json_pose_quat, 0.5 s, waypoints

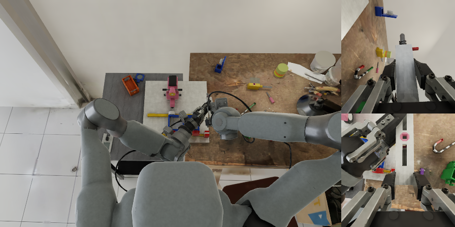R 420 -171 170, 34 -3 -94, 12 -99 8, 28. L 516 -159 152, 77 -63 -8, 18 10 98, 28. Camera -7 4 1229, 40 2 -91, 1 -100 -1
{"right": {"position": [0.420, -0.171, 0.170], "rotation": [0.028, 0.983, 0.066, 0.170], "gripper": 0.028}, "left": {"position": [0.516, -0.159, 0.152], "rotation": [0.639, 0.630, 0.377, 0.229], "gripper": 0.028}}

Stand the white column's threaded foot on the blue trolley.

{"right": {"position": [0.419, -0.171, 0.172], "gripper": 0.043}, "left": {"gripper": 0.000}}
